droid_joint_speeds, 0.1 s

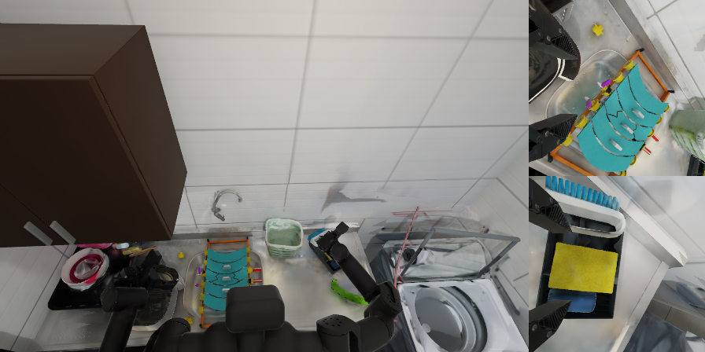R joints -41 -56 47 -91 -125 9 -77, 521 -423 124, 27 -33 -90, -79 -62 -1, 91. L joints 24 44 36 -135 -3 61 -80, 336 381 216, 38 -43 -82, -71 -71 4, 80. Camera -107 -14 1352, 70 -3 -72, -1 -100 3

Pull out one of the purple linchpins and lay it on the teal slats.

[0.41, -0.51, 0.10, -1.02, 0.23, 0.17, 0.46, 0.11, -1.42, 1.03, -1.83, 0.55, 0.30, 0.05, 0.11, 0.53]
